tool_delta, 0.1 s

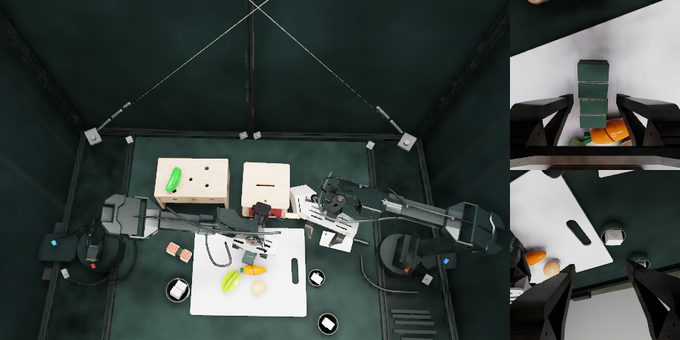R 189 1151 305, -13 94 -31, 92 0 -39, 54. L -6 1260 300, 1 100 0, 95 -1 -33, 54. Camera 1300, 0 91 41, 100 0 0

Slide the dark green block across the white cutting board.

R500500500500500500501 L497495518504499500501
